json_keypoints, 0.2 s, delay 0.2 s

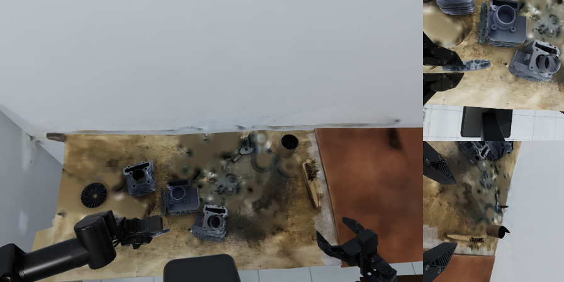R 277 -439 238, 76 32 -57, 39 -92 1, 103. L 270 200 162, 6 -23 -97, -99 -12 -4, 11. Camera 67 -27 1327, 45 -2 -89, -4 -100 0
{"right": {"points": [186.3, -477.6, 305.7, 253.3, -382.9, 236.9, 301.7, -496.0, 238.3]}, "left": {"points": [262.0, 226.7, 279.0, 254.2, 197.8, 161.7, 285.0, 201.3, 162.9]}}

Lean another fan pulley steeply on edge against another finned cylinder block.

{"left": {"points": [277.6, 127.8, 263.8, 233.2, 80.6, 162.3, 252.3, 77.6, 157.3]}}
